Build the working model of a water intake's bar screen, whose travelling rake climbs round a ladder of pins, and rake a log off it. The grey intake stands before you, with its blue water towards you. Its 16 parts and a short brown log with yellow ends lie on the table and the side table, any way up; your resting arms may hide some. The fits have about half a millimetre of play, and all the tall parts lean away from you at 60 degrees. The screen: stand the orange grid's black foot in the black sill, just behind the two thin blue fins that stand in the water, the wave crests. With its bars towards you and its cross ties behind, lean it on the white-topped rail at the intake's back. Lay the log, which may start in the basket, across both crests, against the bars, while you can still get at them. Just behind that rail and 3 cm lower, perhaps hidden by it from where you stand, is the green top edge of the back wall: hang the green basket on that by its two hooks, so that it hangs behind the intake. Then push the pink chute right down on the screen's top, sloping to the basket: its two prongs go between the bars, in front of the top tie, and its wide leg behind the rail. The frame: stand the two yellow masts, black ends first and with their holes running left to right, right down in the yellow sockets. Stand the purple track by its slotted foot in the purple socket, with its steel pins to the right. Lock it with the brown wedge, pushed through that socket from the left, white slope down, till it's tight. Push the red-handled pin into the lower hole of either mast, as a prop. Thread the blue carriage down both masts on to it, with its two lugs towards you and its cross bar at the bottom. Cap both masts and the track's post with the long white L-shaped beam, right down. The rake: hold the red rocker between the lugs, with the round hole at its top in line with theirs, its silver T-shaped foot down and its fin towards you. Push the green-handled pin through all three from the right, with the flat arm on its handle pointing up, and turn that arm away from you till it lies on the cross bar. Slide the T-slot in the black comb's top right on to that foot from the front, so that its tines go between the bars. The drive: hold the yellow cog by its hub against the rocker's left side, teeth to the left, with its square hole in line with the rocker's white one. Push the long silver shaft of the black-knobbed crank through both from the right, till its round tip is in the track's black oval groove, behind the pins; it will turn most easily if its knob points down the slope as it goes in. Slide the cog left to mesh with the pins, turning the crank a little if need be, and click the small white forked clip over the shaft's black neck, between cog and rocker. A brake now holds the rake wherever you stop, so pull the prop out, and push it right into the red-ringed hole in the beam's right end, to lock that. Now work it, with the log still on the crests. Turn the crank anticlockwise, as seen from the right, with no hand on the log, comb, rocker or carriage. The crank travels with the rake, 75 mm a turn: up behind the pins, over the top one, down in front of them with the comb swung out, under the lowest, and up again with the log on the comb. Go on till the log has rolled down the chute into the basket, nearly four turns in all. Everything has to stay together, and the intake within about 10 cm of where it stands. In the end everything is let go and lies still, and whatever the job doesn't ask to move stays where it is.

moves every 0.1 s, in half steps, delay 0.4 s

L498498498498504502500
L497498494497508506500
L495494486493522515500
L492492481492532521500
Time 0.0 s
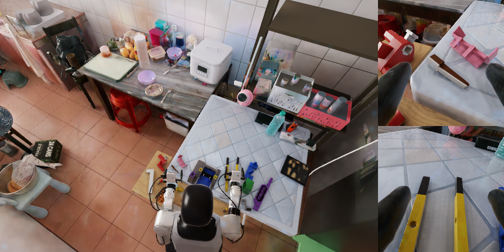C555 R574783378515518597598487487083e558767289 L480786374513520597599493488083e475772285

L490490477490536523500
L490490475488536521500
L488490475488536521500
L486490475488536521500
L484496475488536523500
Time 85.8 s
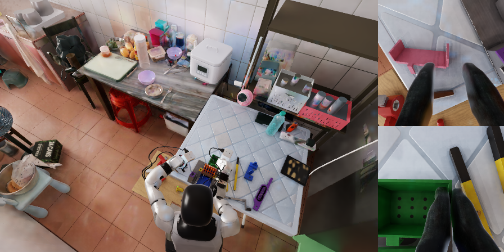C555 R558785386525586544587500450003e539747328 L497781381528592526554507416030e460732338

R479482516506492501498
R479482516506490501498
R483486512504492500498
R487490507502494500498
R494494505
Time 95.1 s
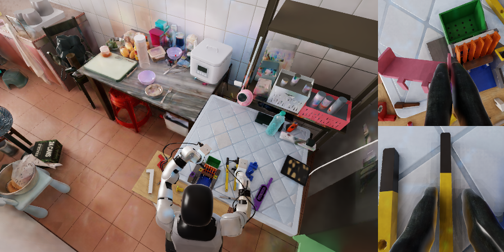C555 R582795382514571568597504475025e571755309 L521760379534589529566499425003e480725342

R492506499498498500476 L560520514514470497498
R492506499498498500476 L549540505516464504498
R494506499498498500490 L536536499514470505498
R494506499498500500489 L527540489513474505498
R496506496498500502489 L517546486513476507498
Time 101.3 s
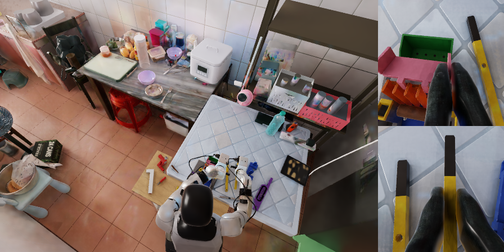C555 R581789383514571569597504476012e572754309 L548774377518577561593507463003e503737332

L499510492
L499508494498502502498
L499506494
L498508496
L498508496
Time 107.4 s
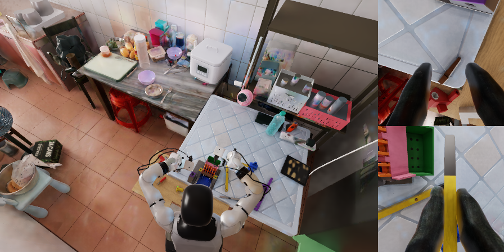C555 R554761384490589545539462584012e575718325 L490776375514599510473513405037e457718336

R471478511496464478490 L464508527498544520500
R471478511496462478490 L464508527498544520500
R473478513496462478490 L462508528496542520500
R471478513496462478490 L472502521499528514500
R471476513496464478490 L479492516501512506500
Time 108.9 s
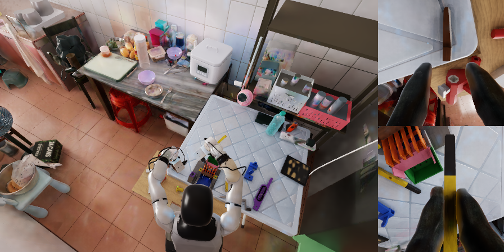C555 R530752386502597524437483576012e551710335 L479783382492600500426494433037e465724340

R497522492497476490490
R500514496497486494490
R498510498500492496490e492494499
R498510498500496498490e494490499
R497512494498496498490
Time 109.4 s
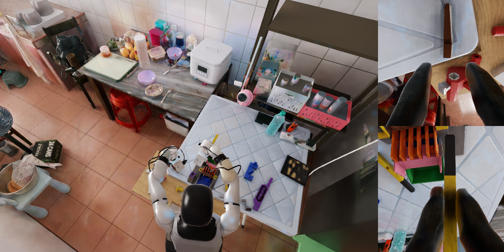C555 R528758383507598519417495555012e547712336 L478782382492600500426494433037e466724340

R498512496
R496508498500498500490
R494504501
hold
R500496504
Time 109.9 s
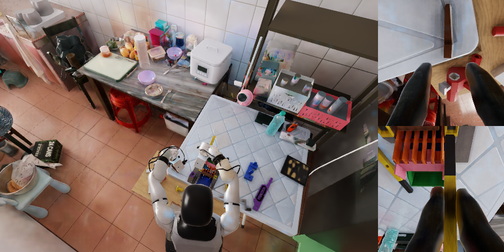C555 R528762381510598518412501548012e547712336 L478782382492600500426494433037e466724340

R500496504
R501496506
R501496506
R502496504
hold
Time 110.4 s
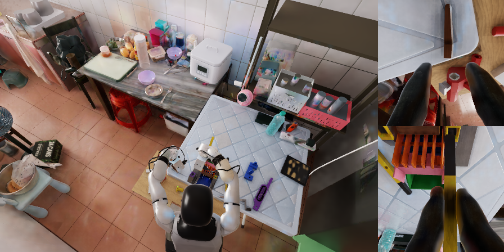C555 R527763381510598517411501546012e547712336 L478782382492600500426494433037e466724340

hold
hold
hold
R496502498504500502490
R492504497
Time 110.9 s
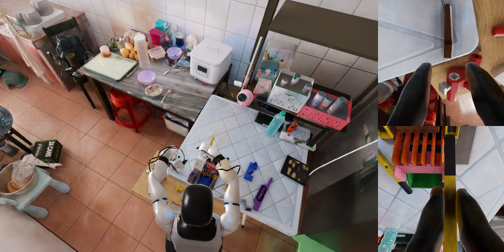C555 R528763381510598518412501547012e547712336 L478782382492600500426494433037e466724340

R492508497
R496510496
R500508498
R502504500
R506502501
R506502501
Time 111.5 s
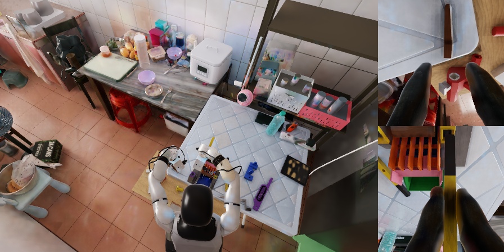C555 R526763380508598519412498548012e548712336 L478782382492600500426494433037e466724340

R506502501
R504502502
hold
hold
hold
hold
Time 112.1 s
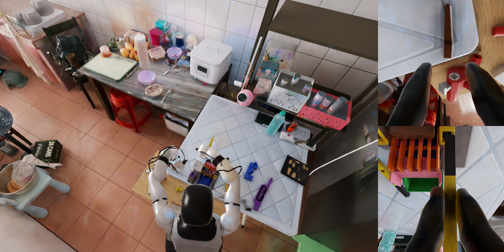C555 R526764380509598519412498547012e548712336 L478782382492600500426494433037e466724340

R502500502502500498490
R506498503
R504500500
R500502498
hold
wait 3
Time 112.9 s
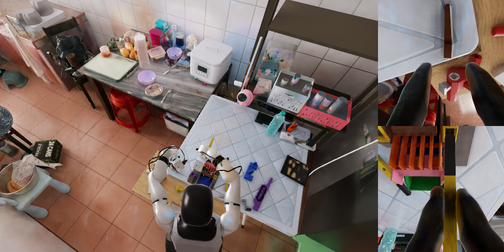C555 R527764380510598520412500547012e548712336 L478782382492600500426494433037e466724340

hold
hold
R500500498
R498504496
R498506496
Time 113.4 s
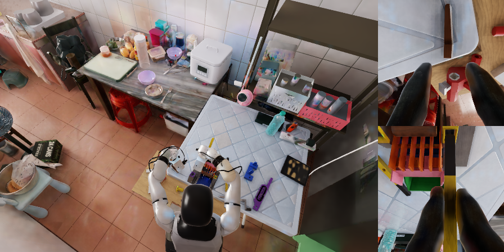C555 R527764380510597520412499547012e549712336 L478782382492600500426494433037e466724340

R498506496
R498508496498500498490
R497510494
R495510494
R495510492
R493514491496498500490
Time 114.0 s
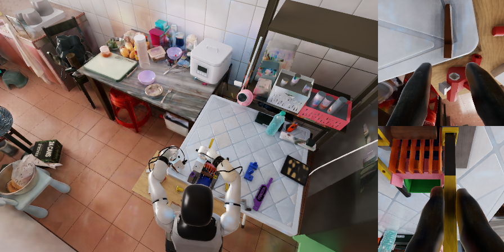C555 R526765380510597520412499547012e549712336 L478782382492600500426494433037e466724340

R493516489
R493512491
R493510491
R493512489
R493510489
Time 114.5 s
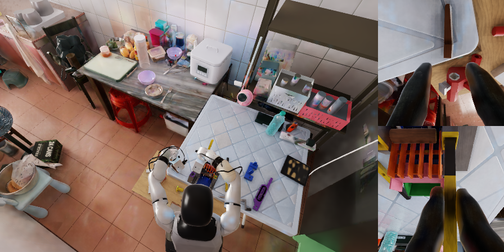C555 R526767379510598520412500548012e549713336 L478782382492600500426494433037e466724340

R495506492
R495504494
R495504494
R495504494
R495504494
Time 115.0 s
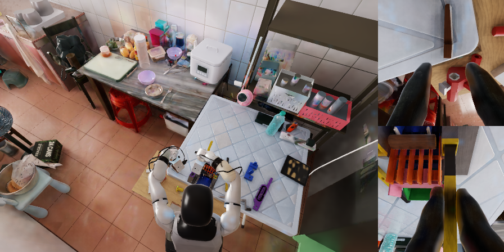C555 R525769378510598519412500548012e549713336 L478782382492600500426494433037e466724340

R495502494
R495502494
R495502494
R498502496
R498502496
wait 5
R495512490496498500506
R493522485
R491524485
R490528483
R490532481494496501500
R490534479494494501500
R490536477492494501500
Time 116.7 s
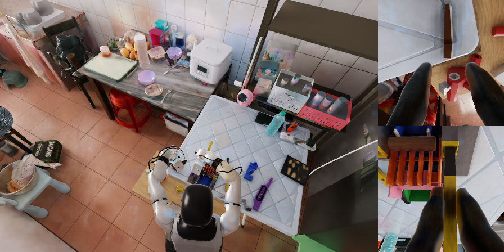C555 R525769378511597520412500548012e549714336 L478782382492600500426494433037e466724340

R492528483
R495520490
R495522490
R495524490
R495520492
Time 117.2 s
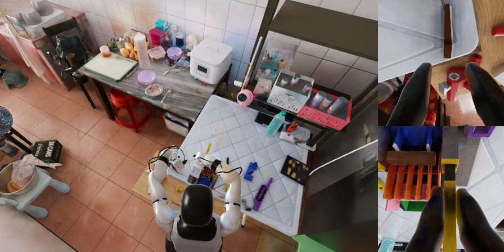C555 R523773375510598518411501546012e550715336 L478782382492600500426494433037e466724340

R497518494
R500514496
R497514494
R497516494
R497514494
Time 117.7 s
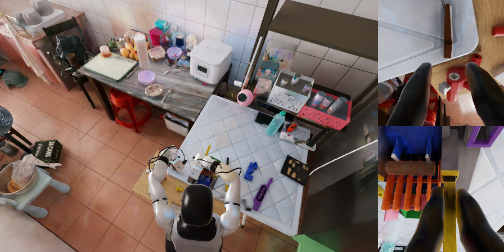C555 R522776373510598517412501547012e549716336 L478782382492600500426494433037e466724340

R498512496
R500510498
R500510498
R500510498
R500510498
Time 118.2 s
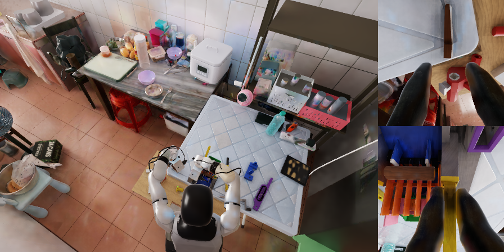C555 R522778372510598517412501547012e549717336 L478782382492600500426494433037e466724340

R500510498
R500510498
R500510498
R500510498
R500510498
R500510498
R500510498
R500504500500498500490 L500514498502502500484
R500500502 L500530498502504500484
R500502500500500500521 L500536498502504500490
R498502500500500500521 L496532500
R498490500502502500515 L496524504
R502476504506506499500 L496522504
R498466500508506501500 L494514505
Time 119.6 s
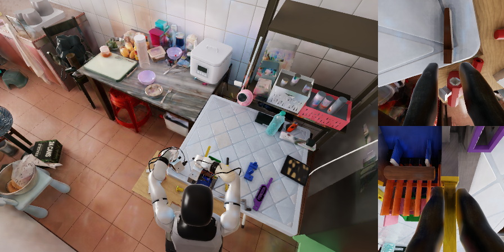C555 R522778372510598517411501546014e549717336 L479785382492600500425494434022e466725340

R496460498508506501500 L494510503
R494456497506506503500 L496504502
R493456495506504503500
R513442505509500511509 L498502500500500502479
R530430515514496519509 L498502500500500502479
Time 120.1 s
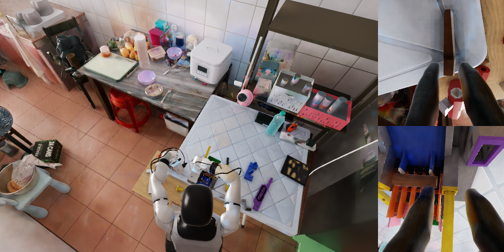C555 R520776368511598515410503544031e550715336 L478791382492600501425495435021e467729340

R526442518512496517505 L498502500500500502489
R530452515509490515500 L498502498500500502489
R542452518509488515500 L498502498500500500489
R552450523509490515500
R554472521505488508500
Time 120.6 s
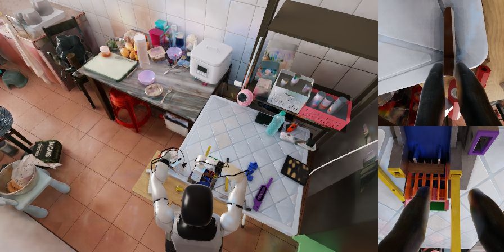C555 R524765367506598517410498543039e557709333 L478791382492600501425495435012e468729340

R567490524502490502500
R573498525502494498500
R579506527501494494500 L498494498
R583512524499494490500 L500488498
R583512524499496490500 L500484500
